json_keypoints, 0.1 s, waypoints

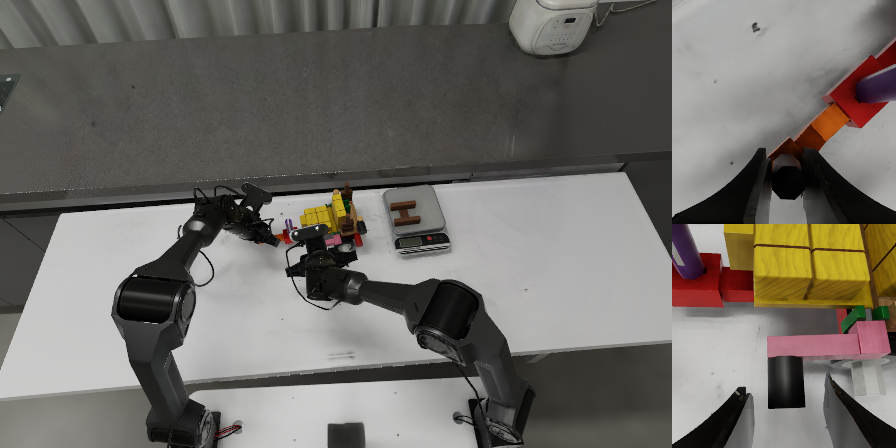R 359 38 58, 61 1 -79, 18 -98 12, 39. L 426 184 69, 31 -22 -93, -57 -82 0, 16. Camera -98 10 933, 53 -1 -85, -5 -100 -2
{"right": {"points": [285.8, 36.0, 153.1, 353.9, 66.4, 54.7, 364.5, 9.2, 61.8]}, "left": {"points": [389.0, 210.2, 180.4, 415.9, 169.6, 69.3, 436.3, 198.9, 69.3]}}

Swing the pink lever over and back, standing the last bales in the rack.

{"right": {"points": [288.9, 34.1, 154.4, 361.5, 47.4, 59.3, 364.9, 27.8, 61.2]}, "left": {"points": [389.5, 210.9, 180.0, 420.7, 175.9, 69.1, 432.1, 192.3, 68.9]}}
